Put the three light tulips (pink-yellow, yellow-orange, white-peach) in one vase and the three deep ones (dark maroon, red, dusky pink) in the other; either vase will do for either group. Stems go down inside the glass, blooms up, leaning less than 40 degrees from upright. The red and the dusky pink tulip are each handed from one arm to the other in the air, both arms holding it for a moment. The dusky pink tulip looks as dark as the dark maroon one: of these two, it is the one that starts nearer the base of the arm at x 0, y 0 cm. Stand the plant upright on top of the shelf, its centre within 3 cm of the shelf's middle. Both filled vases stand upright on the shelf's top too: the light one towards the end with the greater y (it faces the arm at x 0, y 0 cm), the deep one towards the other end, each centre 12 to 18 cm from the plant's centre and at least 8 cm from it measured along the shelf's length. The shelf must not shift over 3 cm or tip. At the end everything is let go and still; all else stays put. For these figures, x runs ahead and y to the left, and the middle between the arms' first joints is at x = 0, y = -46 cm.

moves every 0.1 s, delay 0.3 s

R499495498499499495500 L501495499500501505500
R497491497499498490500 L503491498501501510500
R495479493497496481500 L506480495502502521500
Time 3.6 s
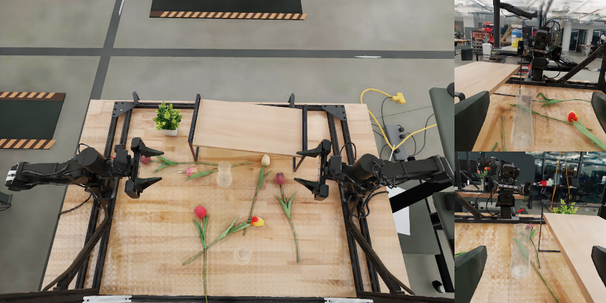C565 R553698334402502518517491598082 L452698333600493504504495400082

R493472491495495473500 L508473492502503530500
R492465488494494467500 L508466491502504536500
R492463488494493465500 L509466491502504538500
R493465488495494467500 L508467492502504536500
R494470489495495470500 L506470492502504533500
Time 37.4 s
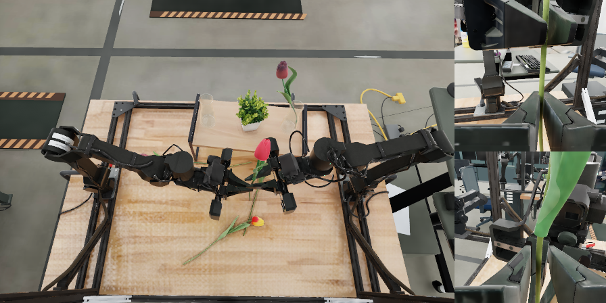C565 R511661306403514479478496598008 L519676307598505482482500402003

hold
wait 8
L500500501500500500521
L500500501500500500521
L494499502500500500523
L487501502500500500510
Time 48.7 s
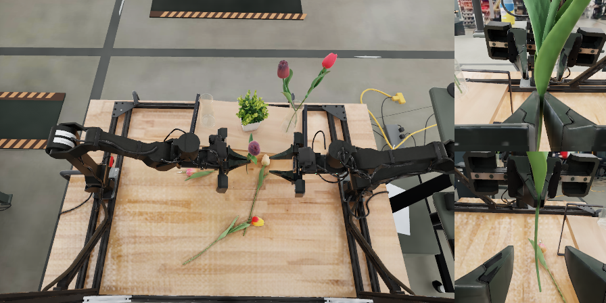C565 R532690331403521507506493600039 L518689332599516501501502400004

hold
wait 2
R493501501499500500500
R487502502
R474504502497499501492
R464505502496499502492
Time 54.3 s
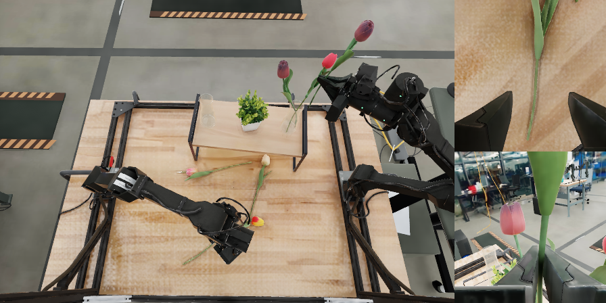C565 R558641374420508560560511579003 L491725283499600499565500424045

hold
hold
R501503500 L500507500
R500506499 L500513500
R500513500500501501498 L501527500501500500488
R500517500 L501537500501501500488
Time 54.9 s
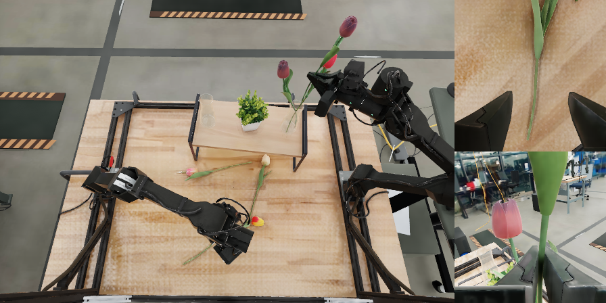C565 R554643377420509560561511579003 L490726283499600499565500424045

R501523501 L502541500501501500485
R501526501 L502539500500500500491
R501529501501500501498 L501531500500500499494
R501531500 L501525501
R501532501501500501498 L501515501
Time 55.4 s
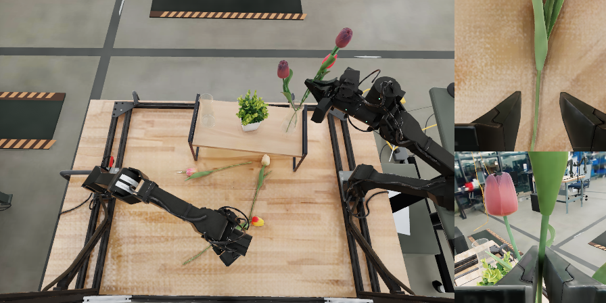C565 R554651377421509561561511578003 L491741283499600500564501423029

R501533501501500501498 L501509500
R500531501 L500504500
R499528501501500501498
R498518500501500501514
R499512500501500501507
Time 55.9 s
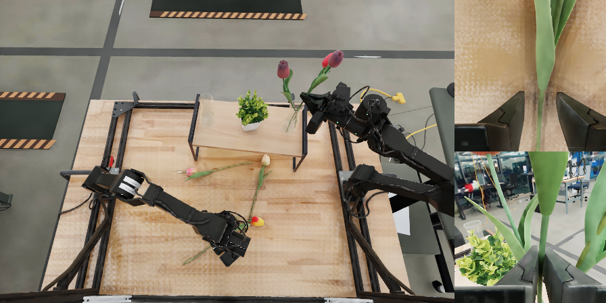C565 R555665378421507561561511578003 L491750283499600500564500423025

R500505500501500501515
R500502500500500500510
R500500500500500500507
hold
hold
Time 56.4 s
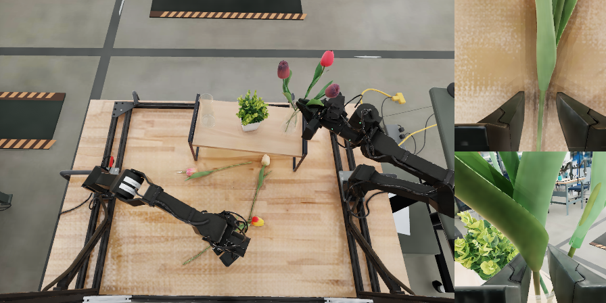C565 R554674378421505561561511578013 L491751283499600500564500423025

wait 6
L501501500
L500502499499499501500
L501501500
L501502500
L500502500
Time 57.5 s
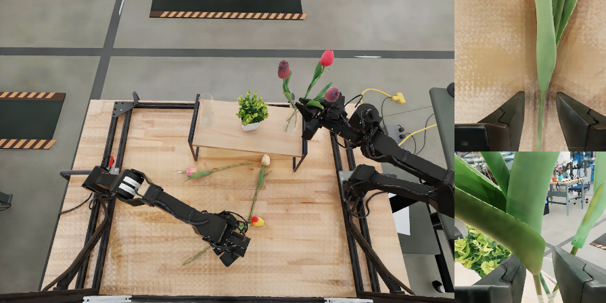C565 R554674378421505561561511579020 L491751283500600500564500423025

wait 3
L500501500500500500492
L499501500500500501492
L499501500500500501485
L499500499500500500489
L500500499500500500488
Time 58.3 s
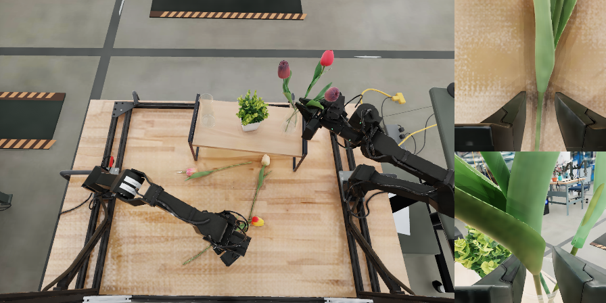C565 R554674378421505561561511579020 L491751283499600499564500424021

L499501500500500500494
hold
hold
hold
L499496500
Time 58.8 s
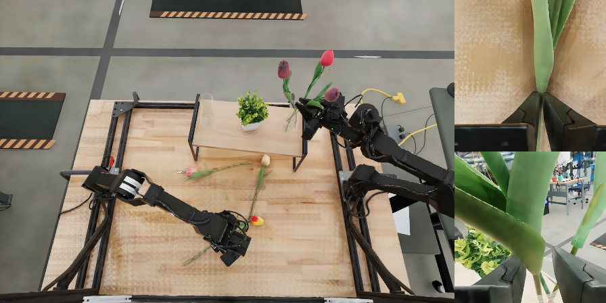C565 R554674378421505561561511579020 L491751283499600499565500424004

L500492500
L500480500
L499470500
L505461505499501497498
L510458511498501494498
L519456523497502488498
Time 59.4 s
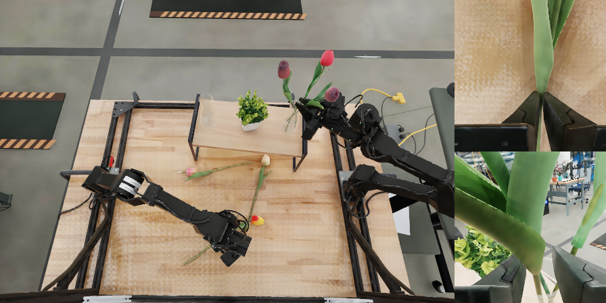C565 R554674378421504561561511579020 L491747283499600499565500424004

L525456533496502483498
R505499497 L527456542497502480498
R510499493 L525454545498502478498
R520498485 L520453547500502478498
R528497478499500499500 L516453548501502478498
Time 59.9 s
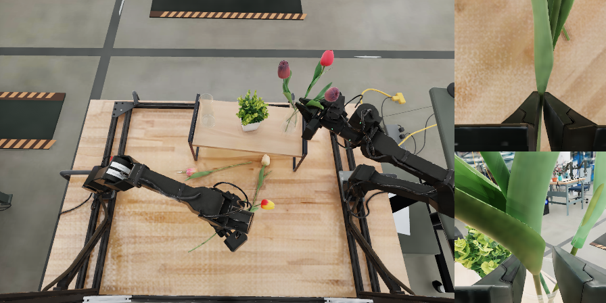C565 R555674378421504561561511578020 L499727293517598495562485423004

R534494472498499498514 L511453548503501478498
R536491467498498497514 L507452548505500478498
R515500465493491491515 L501452549507500479498
R495508466489485485508 L498452550509499479498
R473522464485478476505 L493452549510498480498
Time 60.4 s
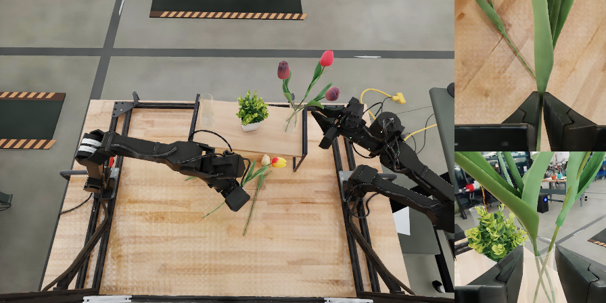C565 R567671368421506560561512579029 L508704317552585495550465421004

R461529461483474472500 L488452548511498480498
R460534455485473469500 L482453547513497481498
R466534451487474468500 L479453546514496481498
R465531462489486470500 L474454543516495482498
R463528476491498473500 L470455541517494483498
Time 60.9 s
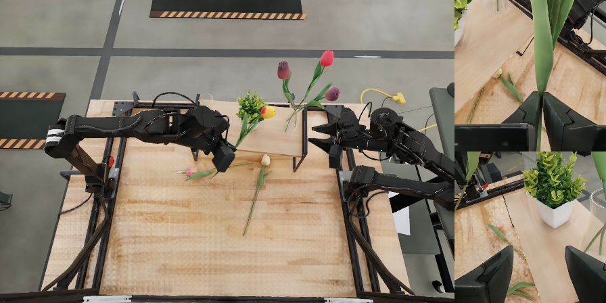C565 R559679348415545527536514592040 L506681341578562509539463416004

R454526499494517479489 L465455538518493483498
R447523516498530484489 L461455536519492484498
R443526522502536489485 L458457533520491485498
R443530520504536493491 L456460530520490486498
R445537515507533497487 L470468526516492489498
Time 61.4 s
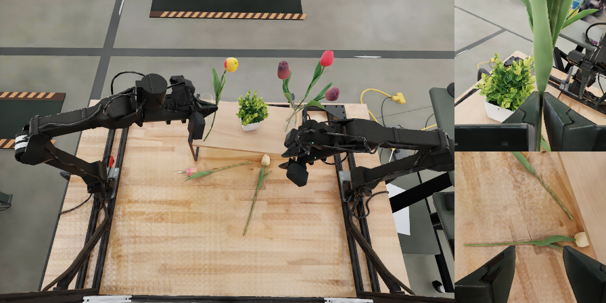C565 R539696337445583511539514591034 L492659363590530530538477410004

R447541512510532499491 L486477524513493492498
R452546507513530502489 L510490521507496496498
R455549504515528505494 L525499520503499498498
R463550504514522507495 L524501514
R468547506513517507500 L516500509
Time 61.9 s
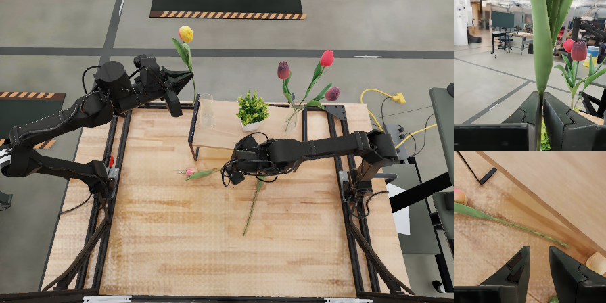C565 R512715346471583548584499554013 L479643377588502547547494412004

R479539515509510504495 L507498503
R485532521505505503500 L502499501
R491525523
R493523520 L499497500
R496520511 L499497500
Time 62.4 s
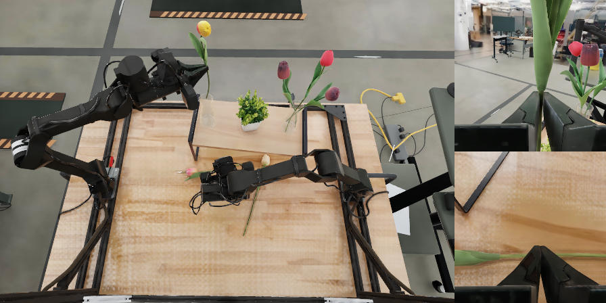C565 R497738350482568571597498526000 L488644383588501547547495412004

R498518505 L499497500
R500512501 L499499500
R500509500
R500504499
hold
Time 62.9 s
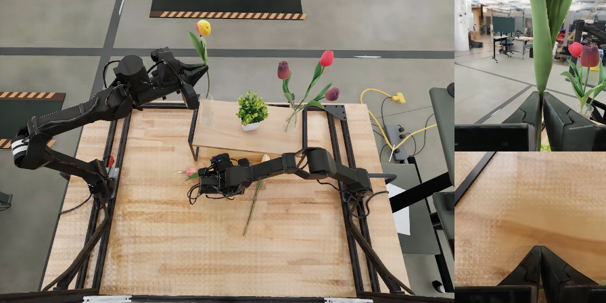C565 R495749357482567572597498525000 L488644383588500547547495412004

hold
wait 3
R500501499 L500503499
R500500498 L500507500
R502501491 L500514500
R503500485 L500519499
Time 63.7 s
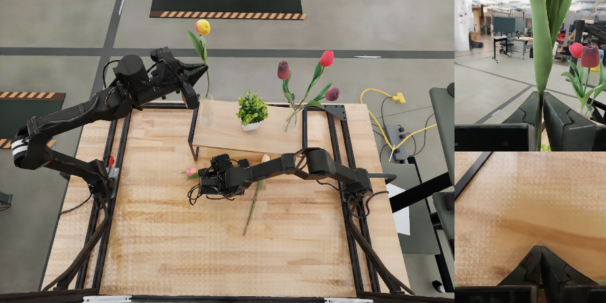C565 R495750357482567572597499525000 L488644383588500547547495412004

R505500479499500501500 L500525500500499501498
R505500476 L501528500
R506501474 L501530500501500503498
R507501473 L500532500502500505498
R507500473 L500533500502500505498
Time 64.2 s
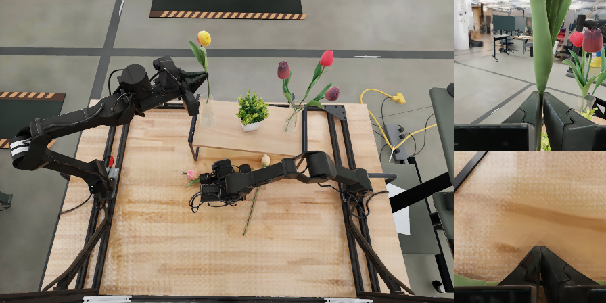C565 R497750351482567572597499525000 L488653382588501547547495412004

R506499474 L500535500501500505498
R506491476 L501533500501500505498
R506483478 L501532500501500505498
R506467483498497499514 L501522500501500504514
R507453487496495499506 L500514500501500502506
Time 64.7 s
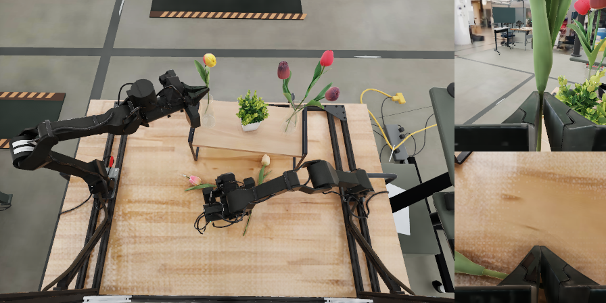C565 R500749339482567572597499525000 L487668382588507548548500412004

R512443493493489498506 L500507500500500501515
R516439496491484497500 L500503501500500501510
R523439498491479497508 L500501500500500500508
R527440498491477498506
R533442498493474500510
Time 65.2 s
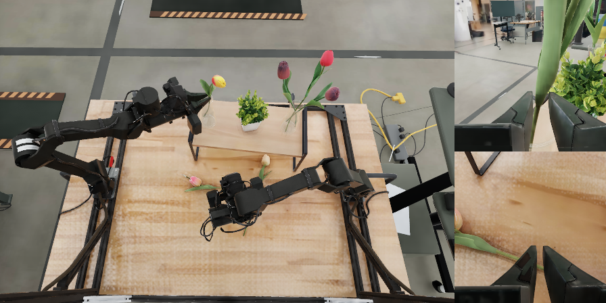C565 R504730331477572565594498535006 L487677382587510547547503412016

R536444497495472502507
R541449497498470504511
R544452496500470506507
R549456494503468509511
R552459494505467512507
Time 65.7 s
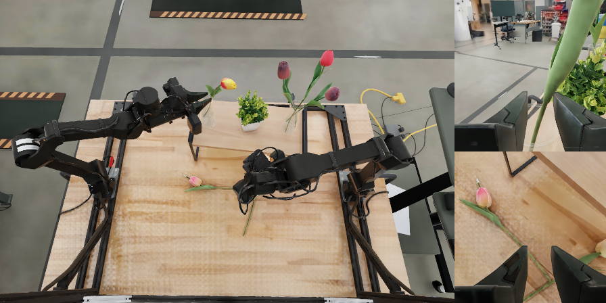C565 R519701330455580540570504571020 L487677382587510547547503412020

R552466493509467514511
R551471492511468515507
R538481492509477512507
R526487495506485509500
R512494498503494505500
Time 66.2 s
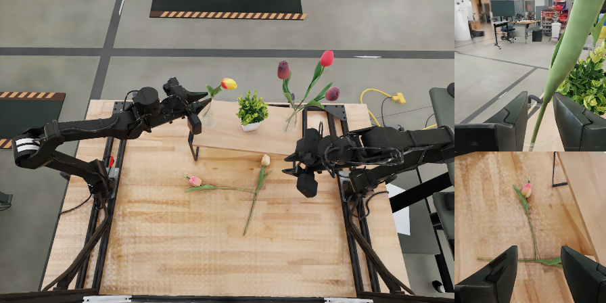C565 R543680326427568511520506598035 L487677382587510547547503412020

R504496500501498503500
hold
R501498500
hold
hold
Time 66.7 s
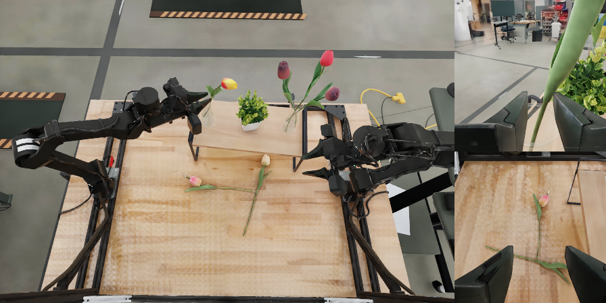C565 R552676324420559501501500600040 L487677382587510547547503412020

hold
hold
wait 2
L495500497
L490500495
L478496488
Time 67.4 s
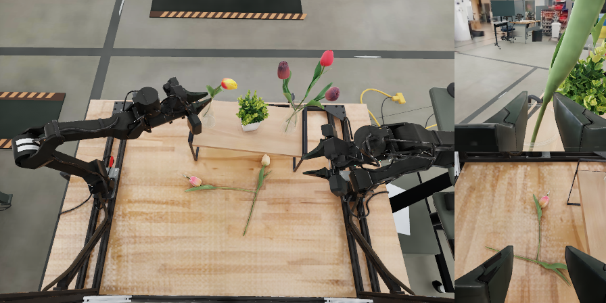C565 R552676324419559500500500600040 L487677382587510547547503412020

L468494483500500501500
L461494477498501502514
L460494474497502503514
L479506469488504509515
L499519466481506516508
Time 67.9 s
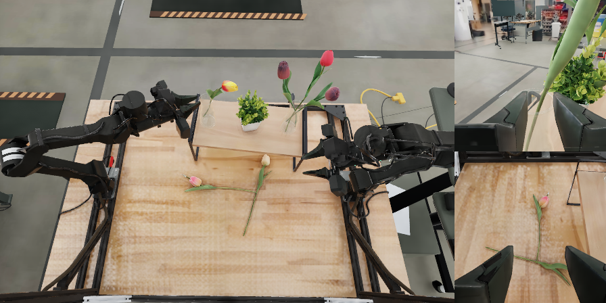C565 R552676324419559500501500600040 L479675378587510548548504412020

L516534460474508524500
L524543457470508529500
L523544452470505531500
L517542450472501533500
L526531457475495527500
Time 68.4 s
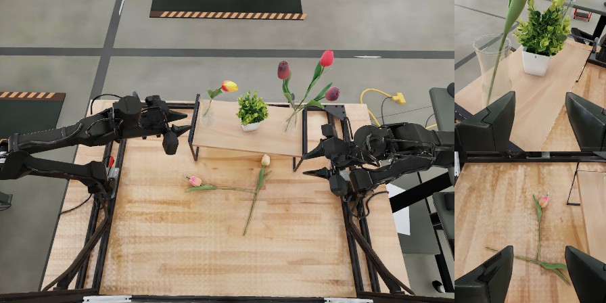C565 R552676324419559500501500600040 L474683359584545532540489409040

L537522465476490522500
L551519474478484516500
L558520477480481513500
L556528477482479513505
L553534476483478513505
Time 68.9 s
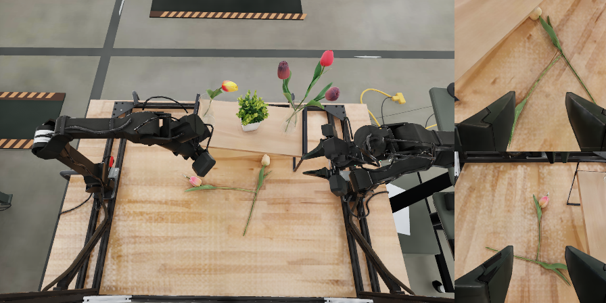C565 R552676324419559500501500600040 L488700338552586504556470423040

L545541476486479512500
L539543476488480512500
L526534482491486509500
L515523488494490506500
L507510495498496502500
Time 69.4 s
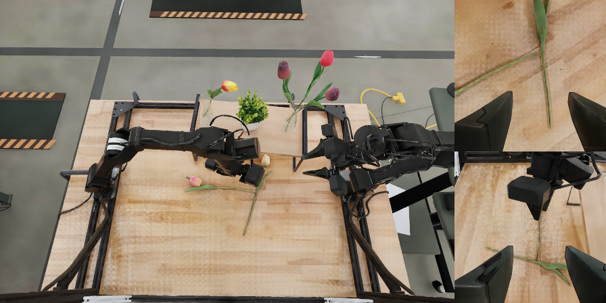C565 R552676324419559500501500600040 L514717327532595494586469459044

L503503498
hold
hold
hold
hold
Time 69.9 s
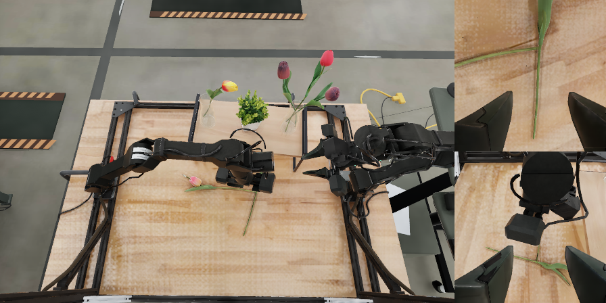C565 R552676324419559500501500600040 L520726322525596491592473471044

L502505499
L504511499
L508525498500500500484
L511536497500500500484
L512540496500501500481
L511538496499501500490
L509529498500500500493
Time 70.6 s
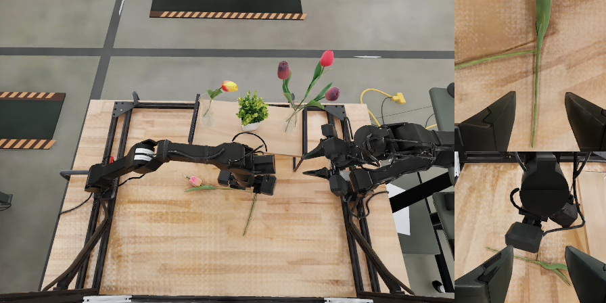C565 R552676324419559500501500600040 L522732322526596491592473471035

L506523498
L504514498
L503509499
L501505499
hold
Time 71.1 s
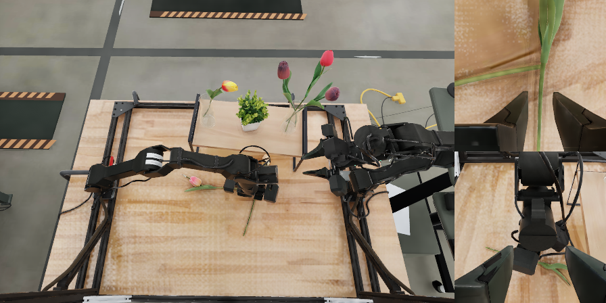C565 R552676324419559500501500600040 L526747321526596491591473470020

hold
hold
hold
L501500500
L500502500
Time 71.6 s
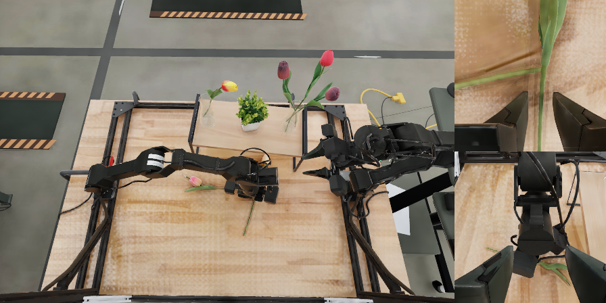C565 R552676324419559500501500600040 L527750320526596491591473470020

L501502500
L500503500
L500502500
L499503500
hold
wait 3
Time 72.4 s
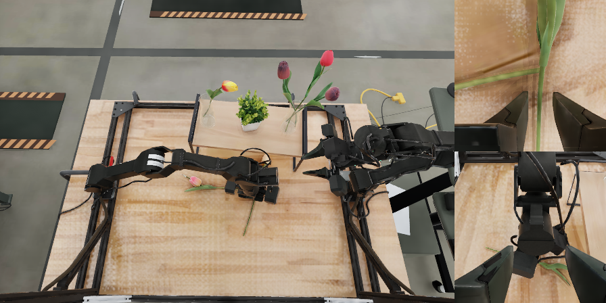C565 R552676324419559500501500600040 L527750320526596491591472470020

L500502500499501501500
hold
L499501500500500501481
L499501500500500500481
L501500501500500500492
hold
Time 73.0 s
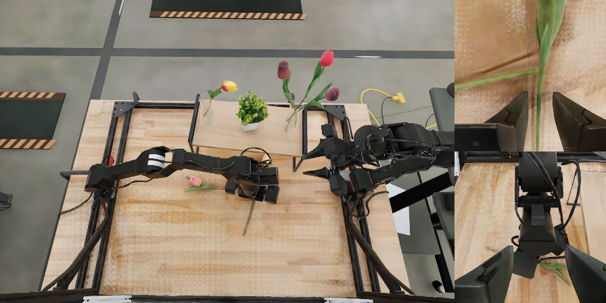C565 R552676324419559500501500600040 L527750320526596490591472470014

hold
hold
L498493500
L496487501
L492477496
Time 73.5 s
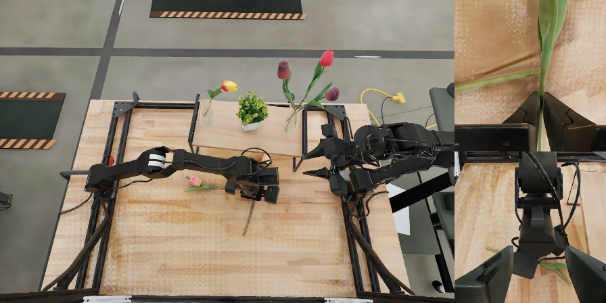C565 R552676324419559500501500600040 L527751320525596490591473470003

L490467492
L484469475
L479475460
L478471459501506496498
L479462465502511493498
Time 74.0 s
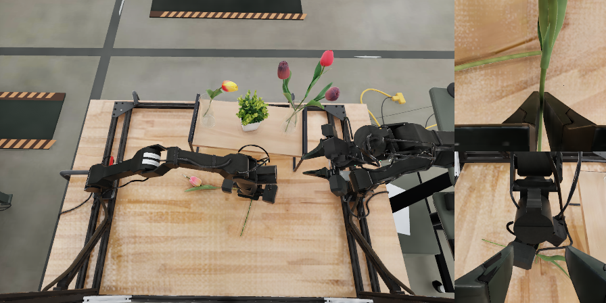C565 R552676324419559500501500600040 L523742318525596490591473470003

L481447484505518487498
L481438496507523484498
L477435505509526481498
L475435507510526480498
L469438507513526480498
